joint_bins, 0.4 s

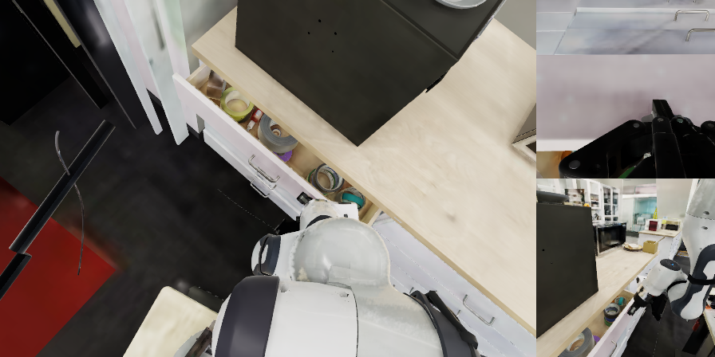R joints 30 36 -18 -145 -1 201 32, 510 64 -70, 40 -8 -91, 23 97 2, 0. Camera 252 233 811, 29 -1 -96, 45 -88 15

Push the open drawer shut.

125 141 125 147 130 133 126 0
